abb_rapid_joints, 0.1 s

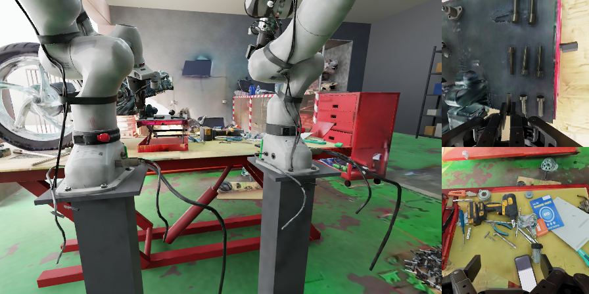R joints -6 -62 -5 -160 0 124 -9, 349 -352 384, 46 1 -89, -1 -100 -2, 90. L joints -25 -37 20 -176 41 162 51, 363 213 179, 41 -5 -91, -91 7 -41, 10. Camera -685 87 233, 95 -22 -22, -23 -97 0
T_ROB_R: MoveAbsJ [-5.6,-62.3,-4.9,-160.3,0.5,124.2,-8.6], vmax, fine, tool0;
T_ROB_R: g_MoveTo 89.6;
T_ROB_L: MoveAbsJ [-24.6,-36.6,19.8,-176.0,41.4,161.6,50.9], vmax, fine, tool0;
T_ROB_L: g_MoveTo 10.4;

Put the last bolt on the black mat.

T_ROB_L: MoveAbsJ [-20.5,-33.5,14.7,-176.0,39.9,164.4,50.6], vmax, fine, tool0;
T_ROB_L: g_MoveTo 0.0;
